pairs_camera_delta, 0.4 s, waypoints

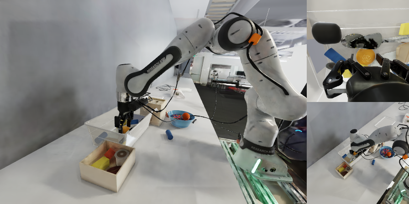R -158 151 676, -7 96 29, -36 24 -90, 75. Camera 366, 8 -96 -28

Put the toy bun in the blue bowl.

position x=+1 y=+0 z=-1 rotation rx=+0.0 ry=+0.0 rz=-0.2 grip=-40
